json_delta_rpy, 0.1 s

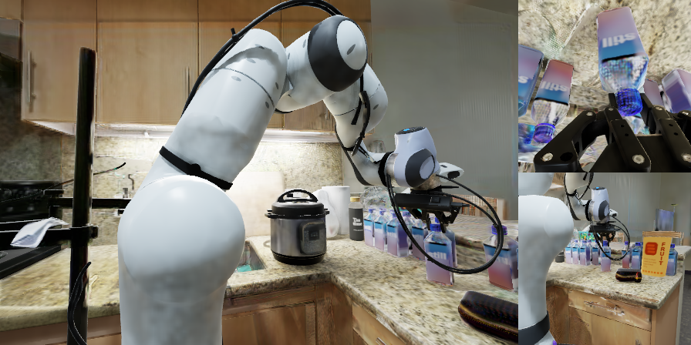R 789 -84 171, 53 -4 -85, 6 100 -1, 32. Camera -77 -273 334, 61 79 3, 79 -61 -2

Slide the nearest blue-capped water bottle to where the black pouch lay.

{"arm": {"rotation": {"roll": 0.0, "pitch": 0.0, "yaw": -0.1}, "grip": 0.00}}
